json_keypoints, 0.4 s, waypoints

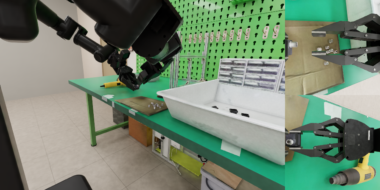R 467 -58 112, 8 77 -64, 99 3 16, 23. L 467 -5 73, 12 -78 -61, -98 -2 -18, 26. Camera -11 -660 255, 60 75 -27, 78 -63 0
{"right": {"points": [457.9, -150.6, 187.9, 445.8, -59.1, 108.3, 488.5, -57.7, 115.1]}, "left": {"points": [452.3, 89.0, 146.3, 444.4, -5.4, 69.2, 489.4, -4.6, 77.2]}}

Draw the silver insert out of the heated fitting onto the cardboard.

{"right": {"points": [457.9, -139.1, 180.5, 448.5, -48.4, 100.2, 485.8, -47.0, 106.2]}, "left": {"points": [452.5, 88.8, 147.0, 457.3, -5.4, 72.1, 477.0, -5.0, 75.7]}}
